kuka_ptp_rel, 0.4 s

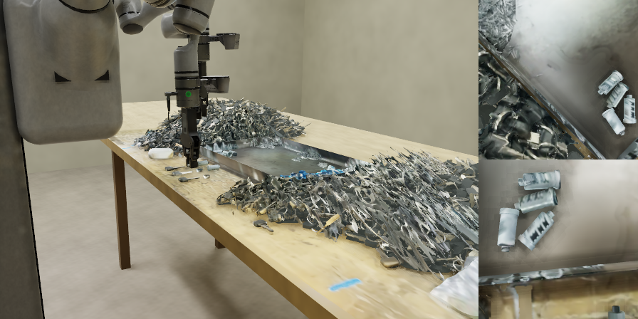R joints 99 123 -127 -44 -111 -86 253, 271 78 12, 1 -5 -100, -2 -100 5, 18. L joints -58 -82 105 82 110 109 -189, 354 204 116, 1 0 -100, -66 -75 0, 41. Camera -143 -946 298, 46 85 -25, 88 -47 0

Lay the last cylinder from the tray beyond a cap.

R: PTP_REL {A1 0.55, A2 0.12, A3 0.25, A4 0.95, A5 0.29, A6 -0.34, A7 -0.70}
R: GRIP(26.3)
L: GRIP(41.9)
